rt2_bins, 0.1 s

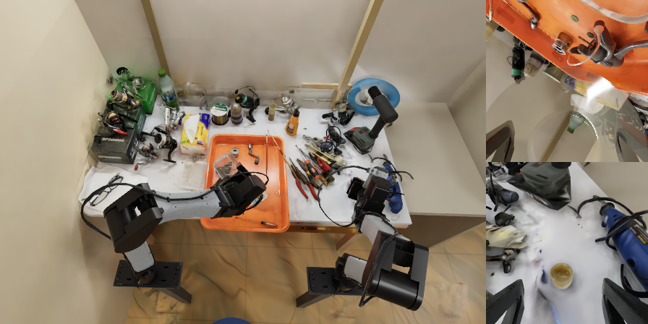R 316 -421 85, 80 -31 -52, -36 -93 0, 64. L 318 55 128, 88 14 -46, -40 74 -53, 81. Camera -155 0 960, 53 2 -85, 3 -100 0

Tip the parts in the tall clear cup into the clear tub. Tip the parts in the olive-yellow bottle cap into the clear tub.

0 128 128 128 128 128 128 88 136 145 129 90 130 143 55
